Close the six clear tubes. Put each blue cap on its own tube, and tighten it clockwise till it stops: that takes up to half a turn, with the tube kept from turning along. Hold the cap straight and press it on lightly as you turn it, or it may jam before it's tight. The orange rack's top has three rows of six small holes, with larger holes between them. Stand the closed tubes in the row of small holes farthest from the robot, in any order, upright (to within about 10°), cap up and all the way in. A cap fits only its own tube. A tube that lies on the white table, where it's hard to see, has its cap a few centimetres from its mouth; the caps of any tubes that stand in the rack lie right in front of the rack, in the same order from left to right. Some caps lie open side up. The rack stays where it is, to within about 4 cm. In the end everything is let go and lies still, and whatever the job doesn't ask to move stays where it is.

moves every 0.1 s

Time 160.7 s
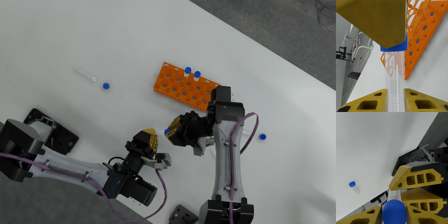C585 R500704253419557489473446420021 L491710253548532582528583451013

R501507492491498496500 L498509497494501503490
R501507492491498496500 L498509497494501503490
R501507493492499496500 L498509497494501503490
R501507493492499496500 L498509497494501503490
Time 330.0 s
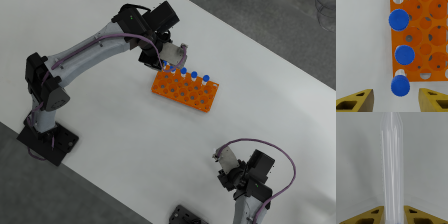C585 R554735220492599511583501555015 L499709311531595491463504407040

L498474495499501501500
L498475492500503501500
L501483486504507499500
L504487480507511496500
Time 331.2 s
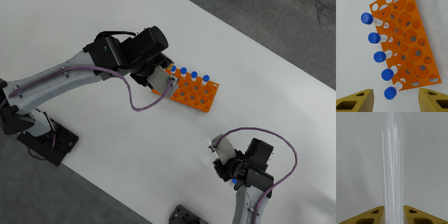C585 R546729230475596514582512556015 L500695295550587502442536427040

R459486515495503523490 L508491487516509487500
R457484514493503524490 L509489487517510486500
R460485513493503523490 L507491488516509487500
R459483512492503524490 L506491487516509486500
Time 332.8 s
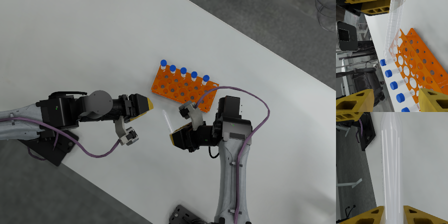C585 R505705248420560498554573541015 L488694269584553510450584480040

R469482502483503518490 L495490489513503481500
R470483504484503516490 L492494489513503482500
R474489502487502514490 L493493490512503483500
R479494501489502511490 L496491493510502484500
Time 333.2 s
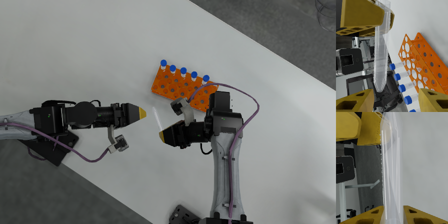C585 R497700249413549493545584532015 L483695264592539509462592494040

R483498501491502508490 L497492495508501486500
R486501501492502507490 L498492496507500488500
R487502502493501506490 L498493497506499489500
R489503502494501505490 L499494498505499491500
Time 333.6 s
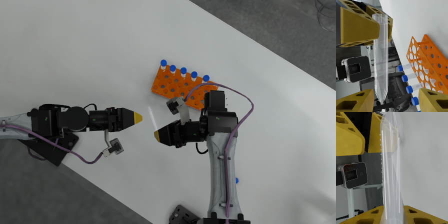C585 R493698249411545492542586528015 L480695261595531508469595501040

R492504501495501504490 L503496499504499491500
R494505501495501504490 L506498499504499491500
R496505500496501504490 L507500498504499491500
R496505500496500504490 L506499499503499493500
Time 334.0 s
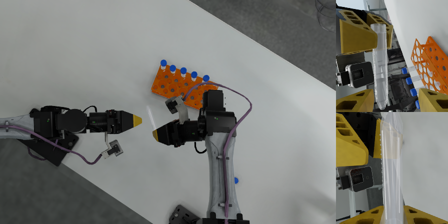C585 R492698250411545493542587527015 L481696260596526507473596504040

R496505499496500504490 L505496501502498494500
R496505499496500504490 L504494502501497494500
R496506499496500503490 L504496502501497495500
R496506499496500503490 L503499502501498497500
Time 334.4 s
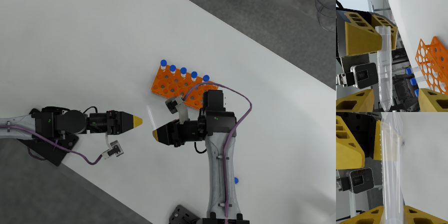C585 R492698250411545493541587527015 L481695260597523507477597506040

R496506499496500503490 L503500503500498498500
R496506499496500503490 L502501503500498498500
R496506499496500503490 L502501502500497498500
R496506499496500503490 L503501502500498498500
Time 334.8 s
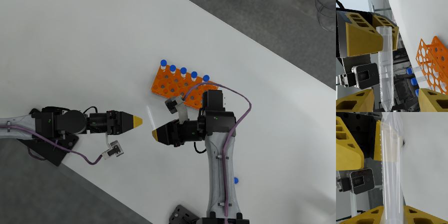C585 R492698250410544492540588526015 L481695260597522507477597507040

R497505499496500502490 L502501502500497498500
R499502499 L502501503500497498500
L502501503500497498500
L502501503500497498500
L502501502500498498500
L508501502500498497500
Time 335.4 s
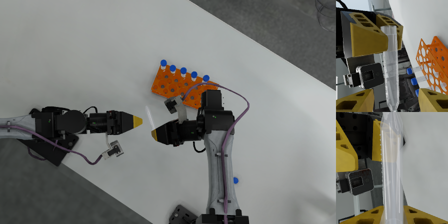C585 R491699250410542492539589524015 L481695260597522507477597507040

L514501501500498495500
L518501502500498494500
L518497501500498493500
L513492501500498492500
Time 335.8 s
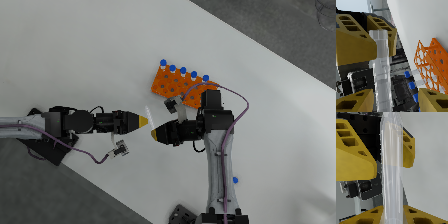C585 R491699249410542491539589523015 L485698260597523507477597507040

L512490501500498492500
L512490501500498493500
L511492501500498494500
L512492502500498495500
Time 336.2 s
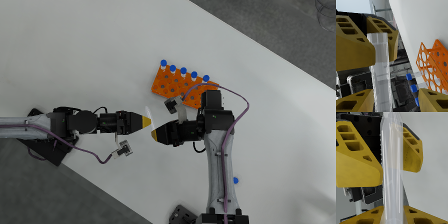C585 R491699249410542491539589523015 L487699260598521507478597507040

L513489502500498494500
L512489502500498494500
L510488502500497494500
L507488502500498495500
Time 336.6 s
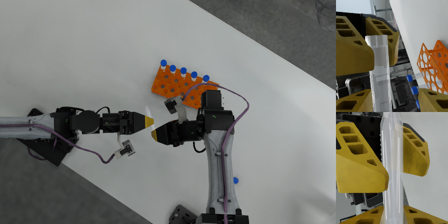C585 R491699249410542491539589523015 L489699260598521506479598507040

L507488502500498495500
L506490502500498495500
L505491502500497496500
L505492502500497496500
L505492502500497496500
L505492501500498496500
L505492501499498496500
L505492501499498496500
L505492502500498496500
L505492502500498496500
L505492502500497496500
L505492502499497496500
L506491502499497496500
L507491502499498496500
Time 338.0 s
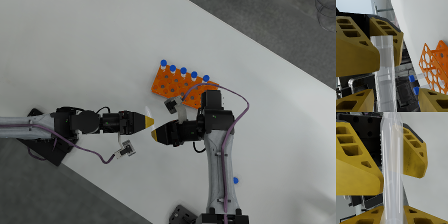C585 R491699249410542491539589524015 L490698260598520506480598507040

L506491502499498496500
L506492502499498496500
L505493502499497496500
L505493502499497496500
L505493503499497496500
L505493502499498496500
L505493502499498496500
L506493502499498496500
L505493502499497496500
L505493502499498496500
L505492503499497496500
L505492503499497496500
L505492502499498496500
L507491503499497496500
L508489503499497496500
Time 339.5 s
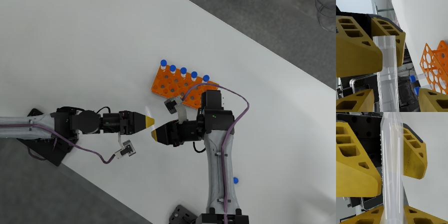C585 R491699249410542491539589524015 L490697260598519506480598507040

L508489503499498496500
L507491503499497497500
L506494503499498497500
L505496502499498498500
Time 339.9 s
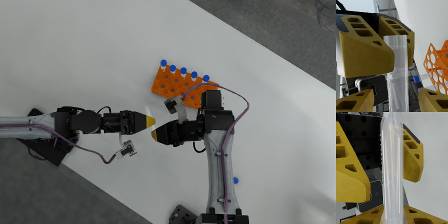C585 R491699249410542491539589524015 L491696260598518506482598507040

L505497503499498498500
L505496501499498498500
L505496501499498498500
L505496501499498498500
L505496502499498498500
L505496502499498498500
L504496503499498498500
L503496502499498498500
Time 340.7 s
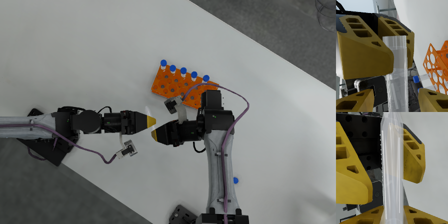C585 R491699249410542491539589524015 L491696260598518506481598507040

L503496502499498498500
L503496502499498498500
L503496502499498498492
L503496502499498498492
L503496502499498498484
L503496502499498498484
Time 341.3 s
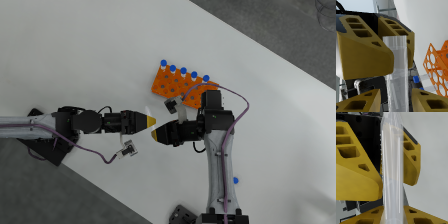C585 R491699249410542491539589524015 L491696260598518506481598507028

L503496502499498498484
L503496502499498498487
L503494501499499497490
L503494501500499497491
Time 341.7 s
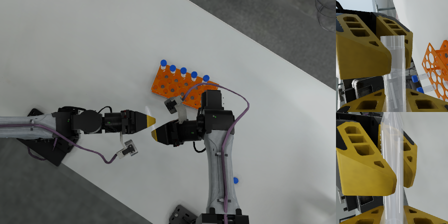C585 R491699249410542491539589524015 L491696260598519507481598507014

L503494501500499497495
L503494501500499497495
R500501500500500500528 L503494501500499497495
R500501500500500500528 L503494501500499497490
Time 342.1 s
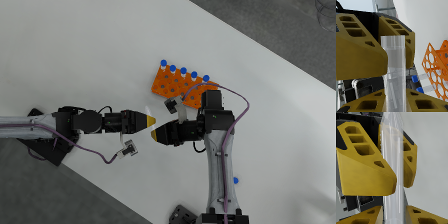C585 R491699249410542491539589524031 L491696260598519507481598506013

R500501500500500500521 L503494501500499497490
L502494501500499497490
L502495501500499497490
L501496501
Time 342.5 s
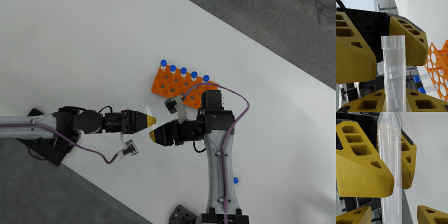C585 R491699249410542491539589524041 L492695260598517507482598507013

L501497501
L501498500
R513497500
R527492500502500498500
